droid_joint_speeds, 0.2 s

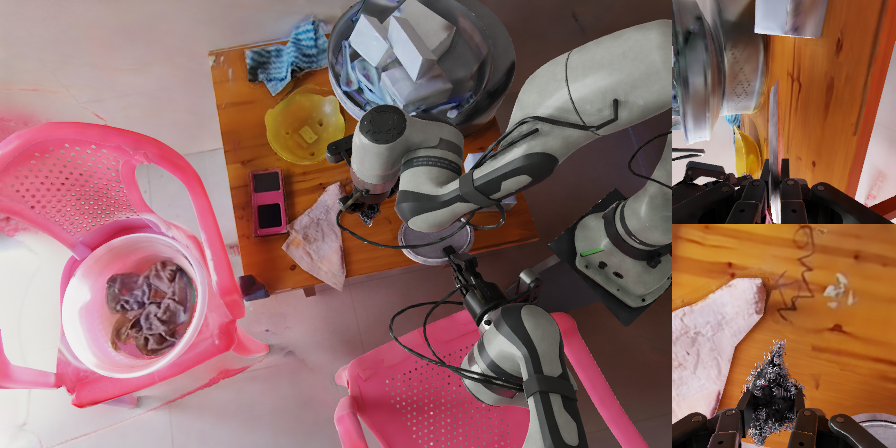R joints 49 16 -3 -128 2 144 57, 387 -88 95, 0 -1 -100, -25 -97 1, 36. L joints 35 -60 -118 -119 38 157 -33, 198 -151 104, 86 -25 -45, -43 13 -89, 10. Camera 144 196 1090, 24 -19 -95, -62 -78 0

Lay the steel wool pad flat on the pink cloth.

[0.02, 0.08, 0.01, 0.10, 0.00, -0.03, 0.03, 1.00, -0.08, 0.22, 0.07, -0.21, -0.04, 0.02, -0.04, 1.00]
